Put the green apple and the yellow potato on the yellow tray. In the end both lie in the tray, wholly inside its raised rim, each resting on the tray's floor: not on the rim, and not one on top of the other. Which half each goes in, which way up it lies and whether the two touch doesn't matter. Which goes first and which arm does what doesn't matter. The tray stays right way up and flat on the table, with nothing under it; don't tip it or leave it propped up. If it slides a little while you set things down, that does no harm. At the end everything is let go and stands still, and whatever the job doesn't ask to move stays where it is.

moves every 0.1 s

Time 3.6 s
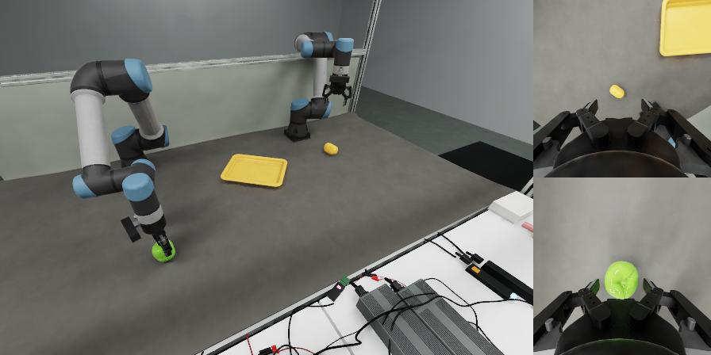C537 R409680378500600501432499574085 L594610556502600500404502527085

R499518499
R499509499500500500460
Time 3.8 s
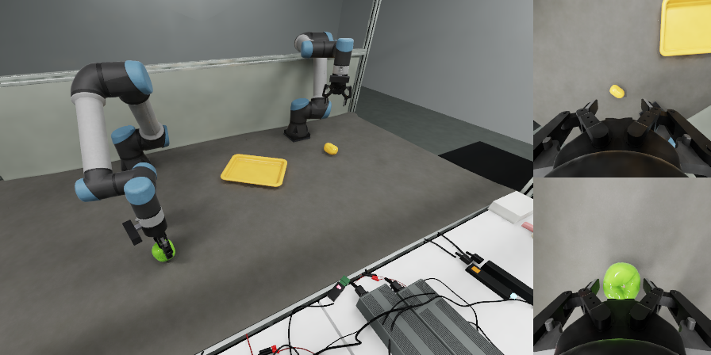C537 R409682378500600501432499574084 L594610556502600500404502527085

R499506499500500500460
R499502499500500500460
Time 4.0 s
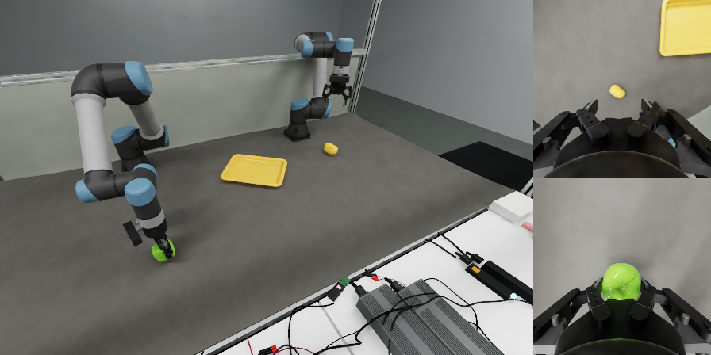C537 R409683378500600501432499574065 L594610556502600500404502527085

R499501499500500499460
R499500500500500500460
